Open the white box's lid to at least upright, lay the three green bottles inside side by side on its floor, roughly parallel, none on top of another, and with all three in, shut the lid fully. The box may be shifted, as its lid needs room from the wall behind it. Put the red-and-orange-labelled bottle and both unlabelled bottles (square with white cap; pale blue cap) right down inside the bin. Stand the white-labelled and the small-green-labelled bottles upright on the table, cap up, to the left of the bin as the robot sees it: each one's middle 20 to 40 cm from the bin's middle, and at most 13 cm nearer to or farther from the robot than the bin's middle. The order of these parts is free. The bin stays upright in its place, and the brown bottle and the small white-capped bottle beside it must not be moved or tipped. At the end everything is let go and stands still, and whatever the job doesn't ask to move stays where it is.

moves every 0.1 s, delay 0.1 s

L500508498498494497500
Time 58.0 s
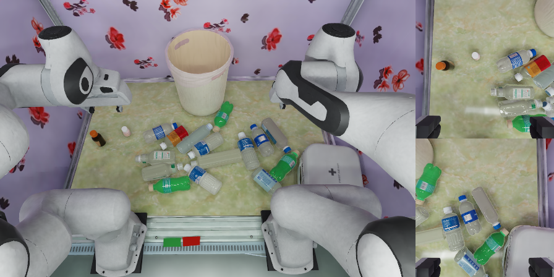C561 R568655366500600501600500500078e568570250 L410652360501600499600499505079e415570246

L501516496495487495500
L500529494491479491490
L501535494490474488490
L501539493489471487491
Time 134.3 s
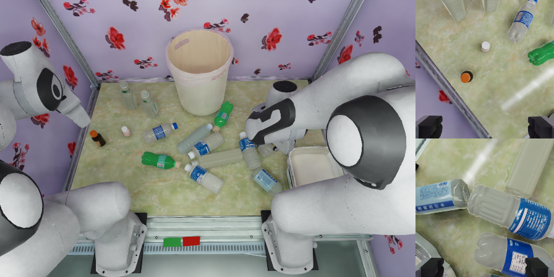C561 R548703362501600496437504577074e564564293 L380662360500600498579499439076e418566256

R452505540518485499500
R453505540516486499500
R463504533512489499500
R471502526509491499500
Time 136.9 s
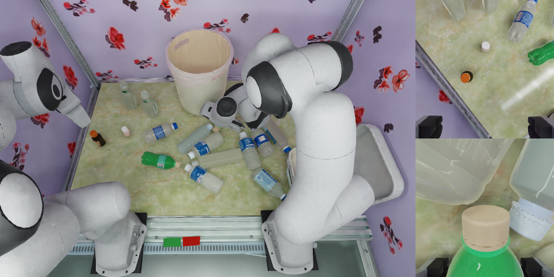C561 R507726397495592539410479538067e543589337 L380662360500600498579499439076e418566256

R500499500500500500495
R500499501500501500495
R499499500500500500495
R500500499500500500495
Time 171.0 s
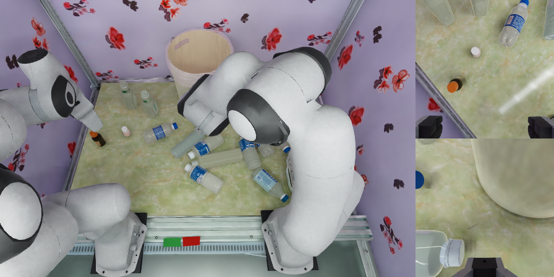C561 R498712390476594523573501569000e534580318 L394671358503600499577497437076e417566256

R528458512494507508517 L557531497499502497500
R541459520493508509526 L557532498497502497500
R546458515493509508516 L556532498497502497500
R548460502493509505526 L556532498498502498500
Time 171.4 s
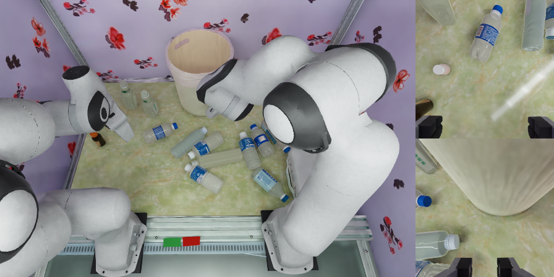C561 R513695396468593518580516558033e549570308 L418684357507600495575492434076e416565263

R550462499493509503516 L557531497498502498500
R555466494493510500525 L557531497501502498500
R555469490494510498515 L557532498504502497500
R555473482494510495523 L553530498508502495500
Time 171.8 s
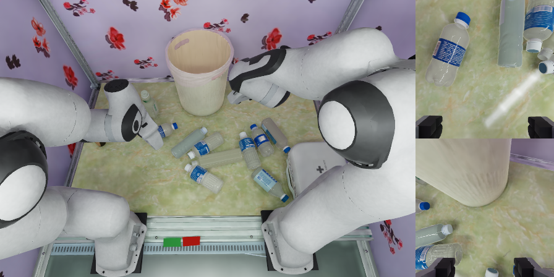C561 R536680394468594515587523544062e567564295 L441696355509599496572490431076e418563279

R556476479493511494513 L550529497509502494500
R557480475493512492511 L535521499508501495500
R556482473494512492500 L524515499506500496500
R554485469494513490500 L509505502503500497500
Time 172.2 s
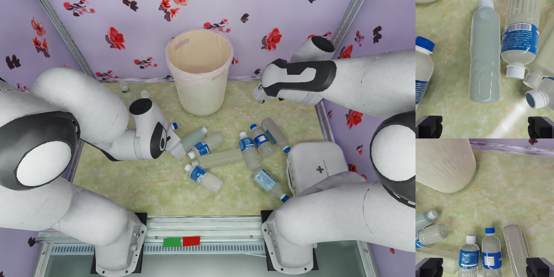C561 R559671385479597510595517527075e578564277 L457705354516599506570493429076e424565292

R554486467493514489500 L503501500
R550488466493514489500
R546490467494513489500
R532494475496510492500
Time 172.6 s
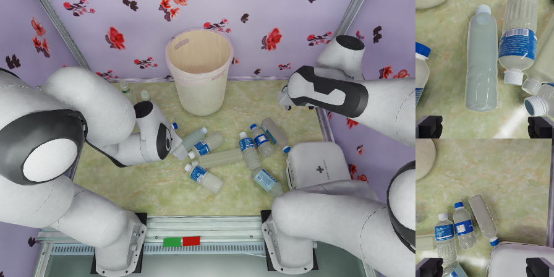C561 R581666371495600503600505506075e578566261 L458706354517598507570493428076e426565294

R521496483498507494500
R507498494499503497500
R503499498
hold
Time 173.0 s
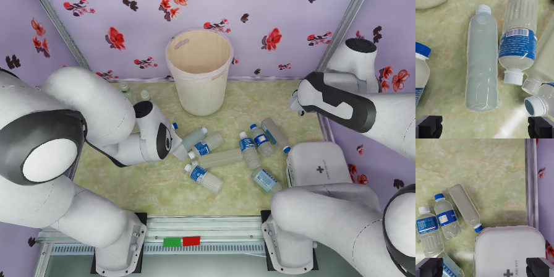C561 R586665366501600501600499500075e576568255 L458706354517598507570493428076e426565294

hold
hold
L501515501
L503530502500501501500
L505544503
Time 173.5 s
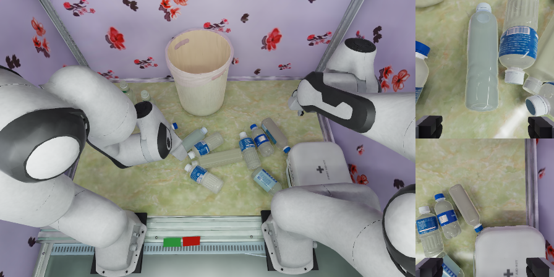C561 R586665367501600501600499500075e576568255 L457711354517598506569493428076e428568301

L507544504
L505532504
L503523504
L503511502501501499495
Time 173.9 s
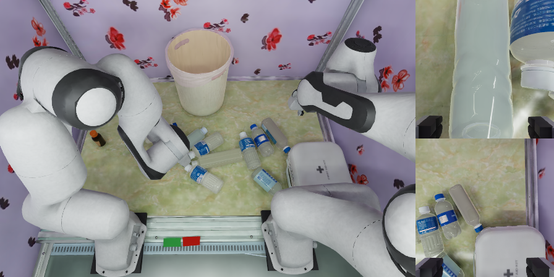C561 R586665367501600501600499500075e576568255 L459725356516598506569493428076e430578323

L502503499501501499495e517502496
L500499499501500499495e529494482
L500500494500500500495e542491475
L503499493499499501495e542495480
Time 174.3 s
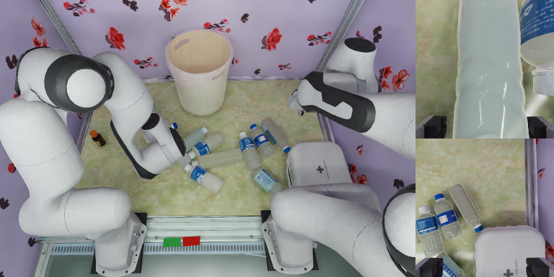C561 R586665367501600501600499500075e576568255 L459725357517598508568494427062e424581328

L503501492498499500495e538500487
L501501495499500500495e535503492
L500500501500500500495e532506497
L500501499500500500495e532507499
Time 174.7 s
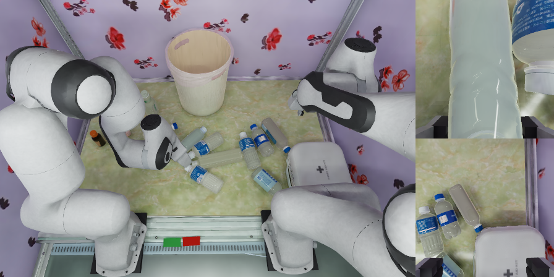C561 R586665367501600501600499500075e576568255 L460726356517598507568493427055e426578324

L501500497500500500495e533507498
L500500496500499500495e531507499
L498493496500499500495e521502495
L496486495499500501495e517493482
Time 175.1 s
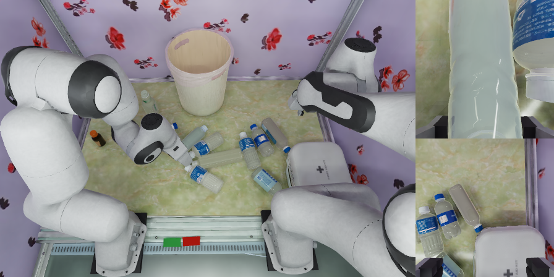C561 R586665367501600501600499500075e576568255 L461725357518598507568493427053e427577323

L495478496499500501495e520481459
L493472495499500501507e523475444
L496471493e529477442
L499471494e530479440
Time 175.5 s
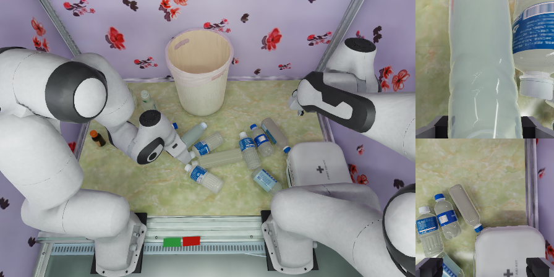C561 R586665367501600501600499500075e576568255 L461719357517598508569494428053e425573317

L497477493e532483448
L499484491e532488458
L503490490e528493469
L506493492e521496479
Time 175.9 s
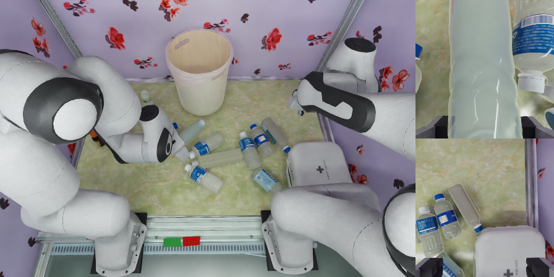C561 R586665367501600501600499500075e576568255 L459714357515599507569495427053e428570308

L506495495e511498487
L502498499
L497502502
L499502501
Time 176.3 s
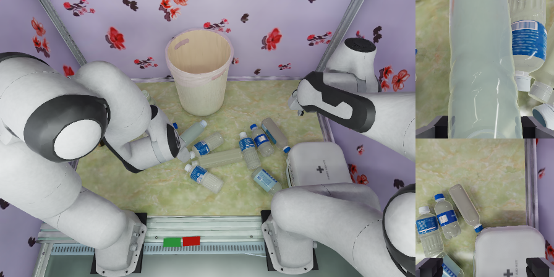C561 R586665367501600501600499500075e576568255 L459713356517598506568493427053e431569304

L502501499
hold
hold
hold
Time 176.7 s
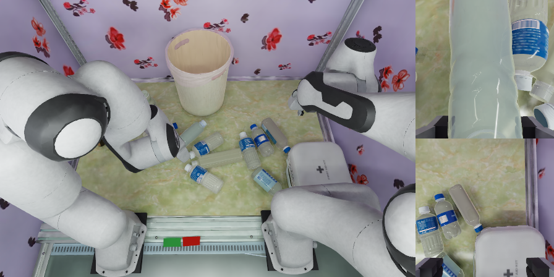C561 R586665367501600501600499500075e576568255 L460713356517598506568493427053e431569304

hold
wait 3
L500486500500499500509
L500472500499498500500
L501455499491488498500
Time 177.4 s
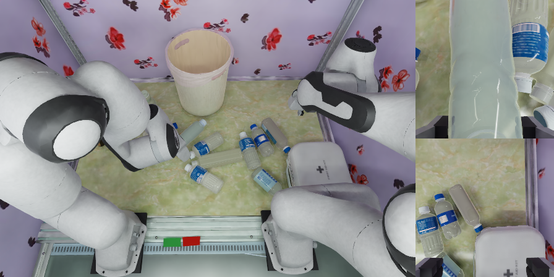C561 R586665367501600501600499500075e576568255 L461708356517598507569493428054e428567298

L499451499484477497500
L501451504480473497500
L503455505480473497500
L505457505480473497500
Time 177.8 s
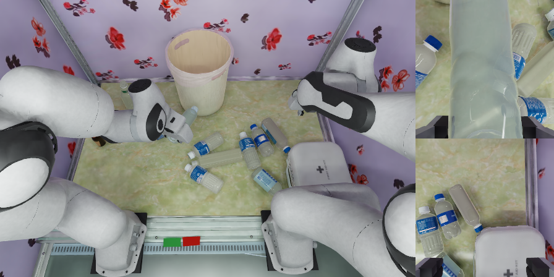C561 R586665367501600501600499500075e576568255 L462689357523597489590474464054e417563281

L505456508481473497500
L505453510481473496500
L506454512480472496500
L507452515480472496500
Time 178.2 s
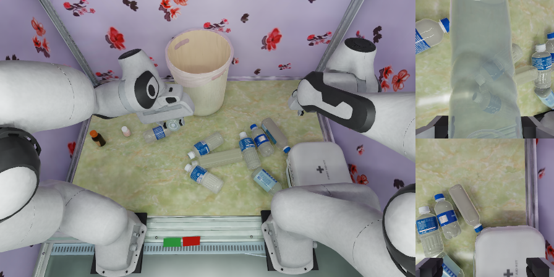C561 R586665367501600501600499500075e576568255 L464670362536590475593466512054e415563277

L508450518481473497500
L510446524481473497500
L511445527481473496500
L512444532481474496500
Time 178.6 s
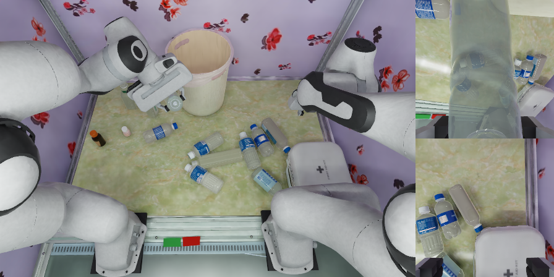C561 R586665367501600501600499500075e576568255 L469648371553580471576471558054e414563279

L512444534482476497500
L514446539485479498500
L515449543487482498500
L516457549489485498500
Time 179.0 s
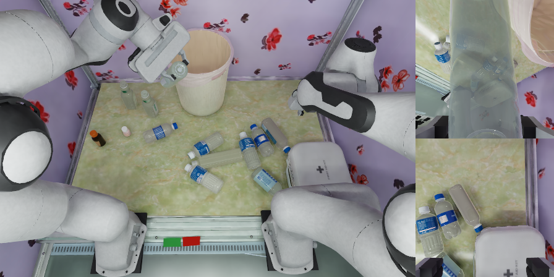C561 R586665367501600501600499500075e576568255 L475626387566571474551484584054e416564288

L516463554491488498500
L518477560492489499500
L519486562492490499500
L519496564493491499500
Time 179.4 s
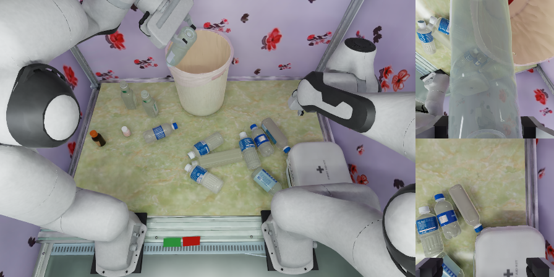C561 R586665367501600501600499500075e576568255 L483616411572566478535494594054e420569307

L519497564493492499500
L511516552495494499500
L503534540497497500500
L493554521
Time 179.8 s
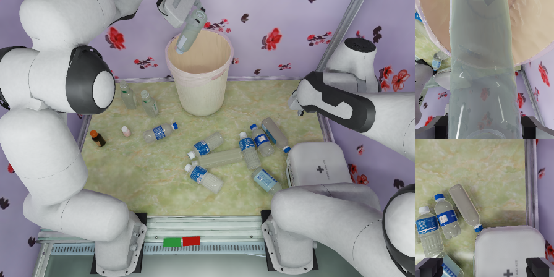C561 R586665367501600501600499500075e576568255 L488623433575564480526500597054e424579326

L489558509
L487556501
L488552500
L492537501
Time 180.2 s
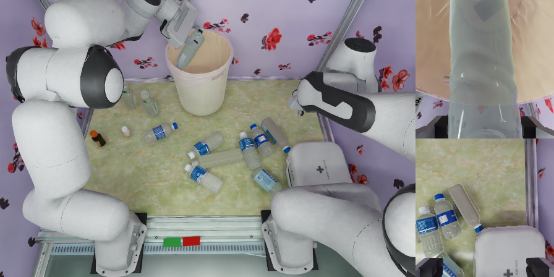C561 R586665367501600501600499500075e576568255 L485647436574564480526501597054e425584332

L494526501
L496509500
L497502500
L498498500
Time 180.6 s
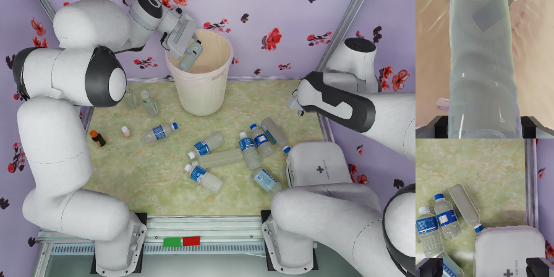C561 R586665367501600501600499500075e576568255 L484654436575564480526500597054e425586334

L498498500
L498499499
L498499499
L498499499
L498499499
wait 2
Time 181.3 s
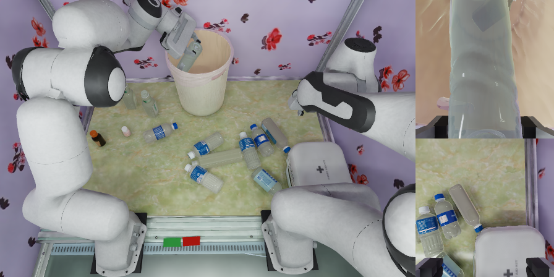C561 R586665367501600501600499500075e576568255 L483654436575564480526500597054e425585334

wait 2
L498500501502500507500
L495501502504500514500
L496500502506499524500
L497501501507499528500
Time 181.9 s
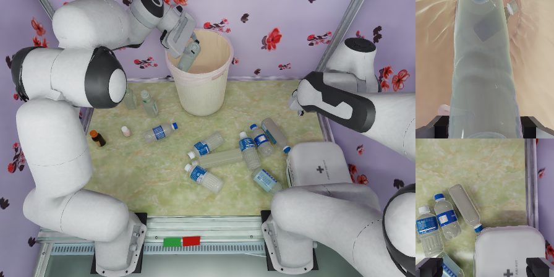C561 R586665367501600501600499500075e576568255 L481654436561577483526500597054e428584332

L498502502508500530500
L498502502508500530500
L497502502508500529500
L498500502508500529500
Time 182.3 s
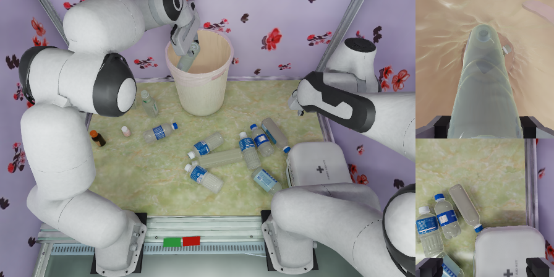C561 R586665367501600501600499500075e576568255 L481655436523597493527501596054e434583328

L499500502506500522500
L499500503504499515500
L504512501502499506500
L510521498
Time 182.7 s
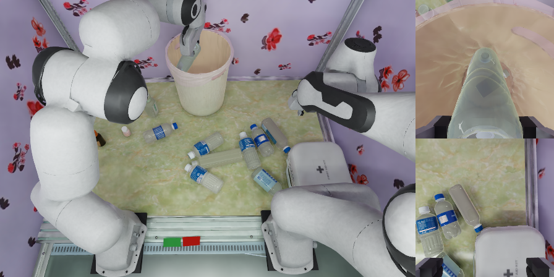C561 R586665367501600501600499500075e576568255 L481655436499600499526501597054e440584327

L515535497
L514542498
L507547500
L503547500
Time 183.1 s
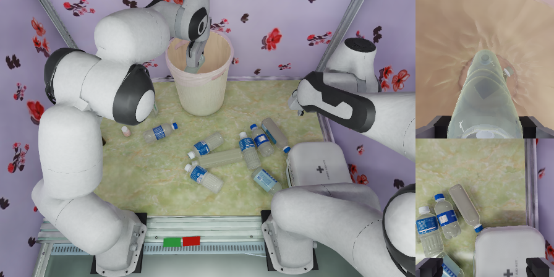C561 R586665367501600501600499500075e576568255 L485672435499600499526501597054e443587329

L501542500
L501537501
L502527501
L502520501
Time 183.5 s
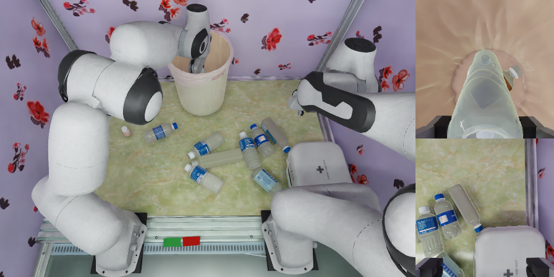C561 R586665367501600501600499500075e576568255 L485688435499600499526501597054e445591332

L502509501500500500523
L502502501500500500523
L502499501500500500514
hold
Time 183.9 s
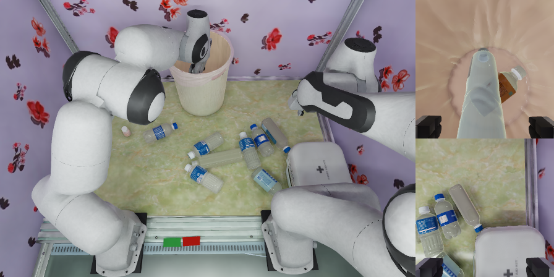C561 R586665367501600501600499500075e576568255 L485690435499600499526501597077e446593333

hold
hold
L501486501
L501472501
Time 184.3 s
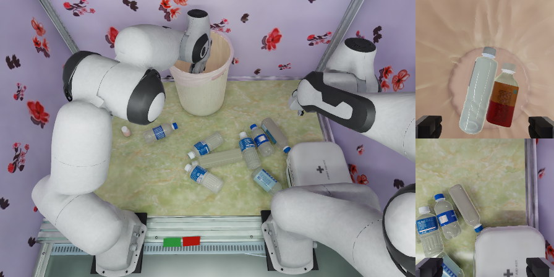C561 R586665367501600501600499500075e576568255 L485689435499600500526501597077e445591332

L500449500
L499437499e486481487
L499435500e487483488
L499439500
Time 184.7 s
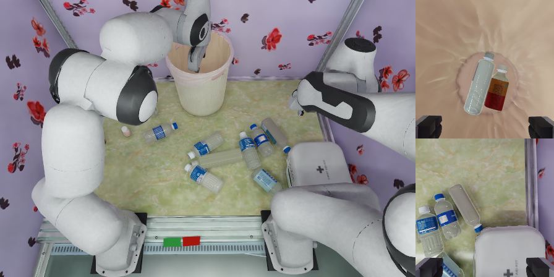C561 R586665367501600501600499500075e576568255 L485664435499600500526500597077e442586328

L500458500
L501472500
L500490500
L500498500
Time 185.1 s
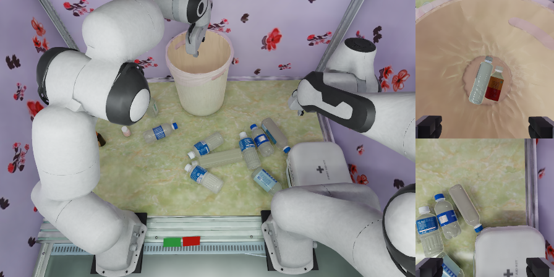C561 R586665367501600501600499500075e576568255 L486651435499600499526501597077e440584326

hold
hold
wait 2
L506500488500507499500
L512500476499514499500
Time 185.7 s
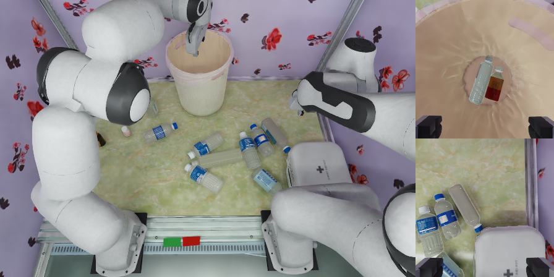C561 R586665367501600501600499500075e576568255 L486652435499600499530501595077e440582324

L521499456498523500500
L524498447498530500500
L527503442497532499500
L524509444497532499500
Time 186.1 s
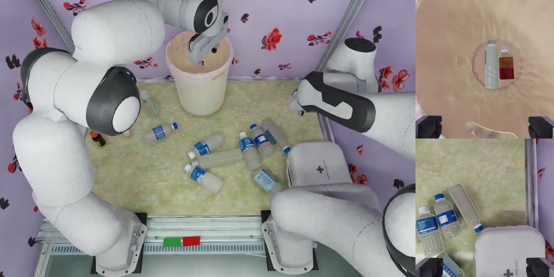C561 R586665367501600501600499500075e576568255 L497651414499600496565504576077e439576316

L522521449497533500500
L523528451498533499500
L521532455497533499495
L518532459497533499495
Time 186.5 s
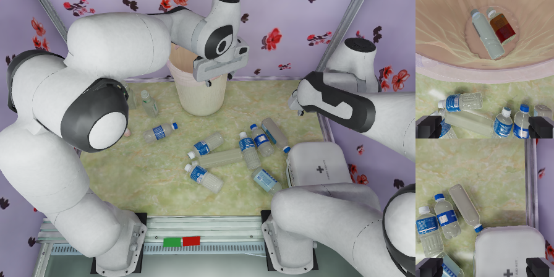C561 R586665367501600501600499500075e576568255 L507662393496600492594506534072e438573309

L516530463497533500500
L517531463497532499500
L516531465497532499500
L515532468497533499500
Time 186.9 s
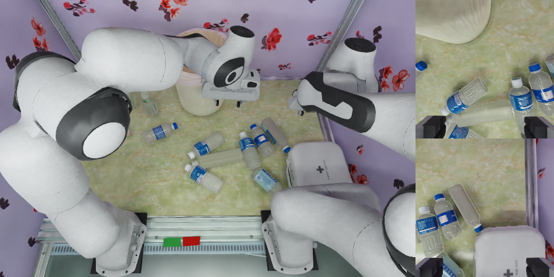C561 R586665367501600501600499500075e576568255 L514675377492599490599506486069e441573307

L514531471497533500500
L515531472497533500500
L514531475497533499500
L512532476497532499500
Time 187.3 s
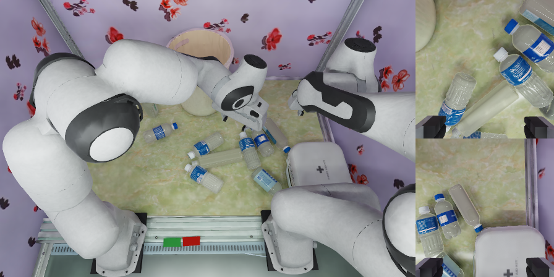C561 R586665367501600501600499500075e576568255 L521688365488599490579504439069e445576308

L510532478497532499500
L510532479497533499500
L509530482497531499500
L508528485497529500500
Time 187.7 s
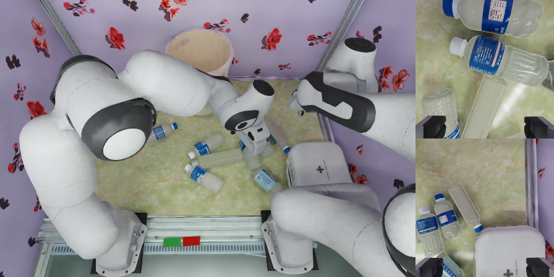C561 R586665367501600501600499500075e576568255 L525701355485599493542500409069e450579311

L506520491498521500500
L505513494499514500500
L501504499499507500500
hold
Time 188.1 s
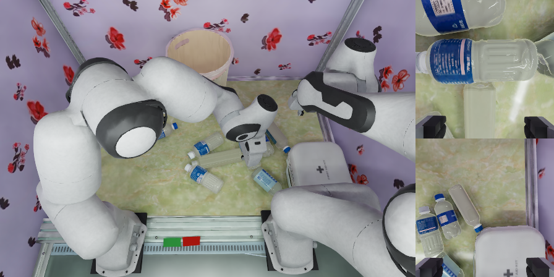C561 R586665367501600501600499500075e576568255 L526707352483598494520498402069e453582313

hold
hold
hold
hold
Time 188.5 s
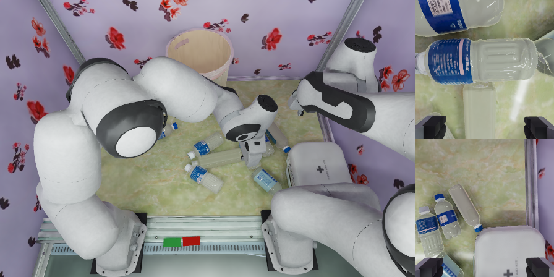C561 R586665367501600501600499500075e576568255 L526707352483598494520498402069e453582313

hold
hold
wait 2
L500515500
L499530500
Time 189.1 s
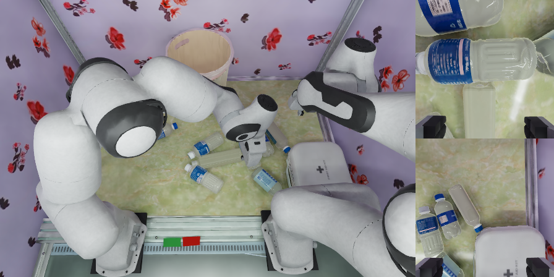C561 R586665367501600501600499500075e576568255 L526708352483598493520497402069e454584315

L498543501
L498543501
L499530501
L499522500
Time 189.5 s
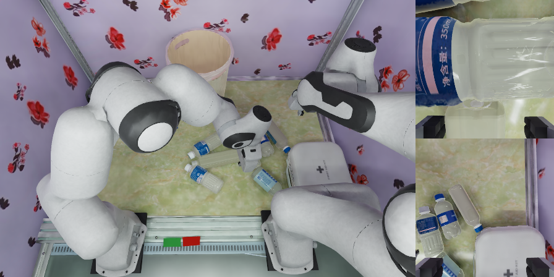C561 R586665367501600501600499500075e576568255 L525725352483598493520496402069e459590319

L499509501502500500495
L499502501502500499495
L500499500501500499495
L499499499500500500495
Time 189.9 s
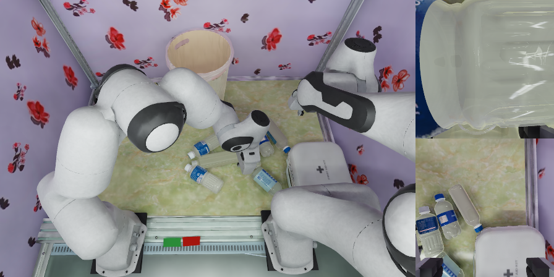C561 R586665367501600501600499500075e576568255 L525727352483598494520497402062e460592320

L499500500500500500495
L500500500500500500495
L500500500500500500495
L500500500500500500495
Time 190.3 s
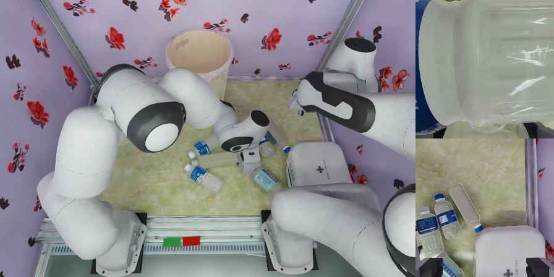C561 R586665367501600501600499500075e576568255 L525727352483598494520497402047e460592320

L500500500500500500495
L500500500500500500495
L500500500500500500495
L500500500500500500495
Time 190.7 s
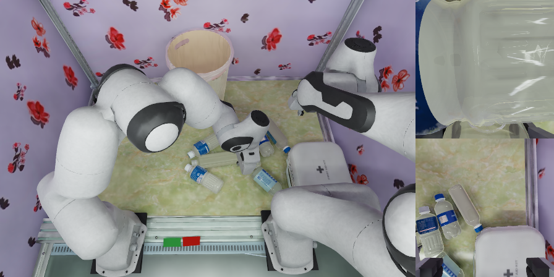C561 R586665367501600501600499500075e576568255 L525727352483598494520497402043e460592320

L500500500500500500495
L500500500500500500495
L500494500500500500507
L500489500
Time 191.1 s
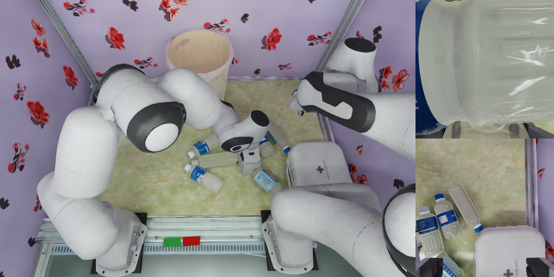C561 R586665367501600501600499500075e576568255 L525727352483598494520497402042e460591320

L499485500
L499486499
L499486499
L499483499
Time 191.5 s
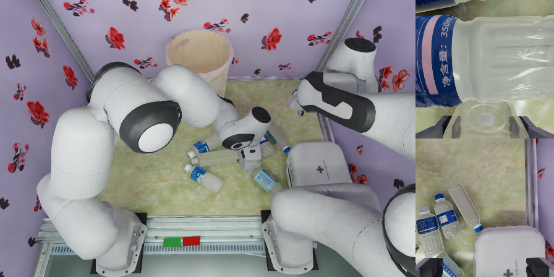C561 R586665367501600501600499500075e576568255 L525721352483598494520498402042e458588318

L499481499
L499482500
L499491499
L499498499
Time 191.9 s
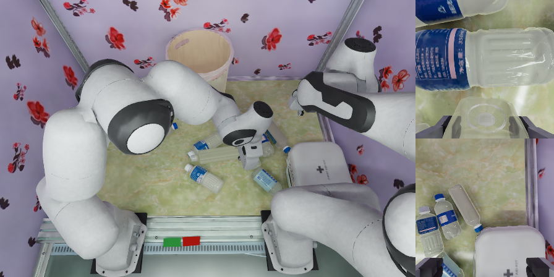C561 R586665367501600501600499500075e576568255 L525714353483598494520498402042e455585316

hold
hold
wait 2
L500486501501500500509
L500471502
